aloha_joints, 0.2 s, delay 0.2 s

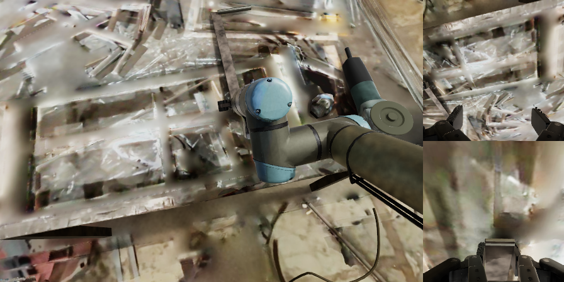R joints 105 -55 106 -171 -92 3, 649 -1 25, 47 11 -87, -22 98 0, 35. L joints 71 -127 112 -103 -82 -14, 375 361 420, 48 1 -88, 2 100 2, 88. Camera 282 57 670, 35 2 -93, 3 -100 -1
[1.247, -2.210, 1.954, -1.804, -1.424, -0.246, 1.00, 1.835, -0.959, 1.853, -2.977, -1.600, 0.046, 0.40]

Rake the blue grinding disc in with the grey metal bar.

[1.247, -2.210, 1.954, -1.804, -1.424, -0.246, 1.00, 1.854, -0.935, 1.806, -2.953, -1.613, 0.068, 0.00]
